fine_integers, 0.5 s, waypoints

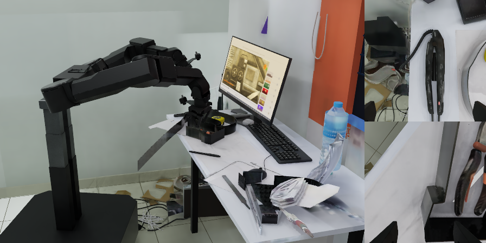R 553 -3 99, -1 15 -99, 46 88 13, 47. L 484 380 202, 50 23 -84, 36 -93 -4, 84. Camera 660 -1700 725, -10 93 -34, 99 11 0
55306,-314,9932,-7391,-30019,-2185,4703,48437,38022,20192,-28359,-5022,-8305,8427

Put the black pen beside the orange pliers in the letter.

54779,-9481,9071,-4983,-29668,-783,4795,48439,38017,20195,-28355,-5026,-8321,8473
